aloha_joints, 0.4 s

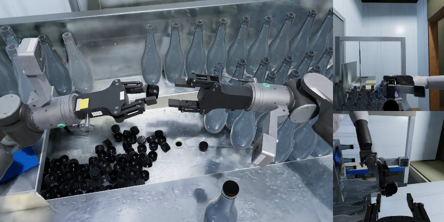R joints 66 58 -64 -88 -6 -57 -2, 449 -55 377, 8 98 19, -2 -19 98, 48. L joints -67 45 62 -84 -82 5 -60, 456 2 377, -6 -99 16, -100 6 2, 28. Camera 107 26 746, 63 -11 -77, -16 -99 0
[-1.170, 0.789, 1.076, -1.469, -1.426, 0.093, -1.046, 0.40, 1.153, 1.006, -1.110, -1.544, -0.099, -1.001, -0.036, 0.69]

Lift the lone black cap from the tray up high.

[-1.176, 0.756, 1.068, -1.424, -1.432, 0.072, -1.090, 0.00, 1.153, 1.006, -1.110, -1.544, -0.099, -1.001, -0.036, 0.69]
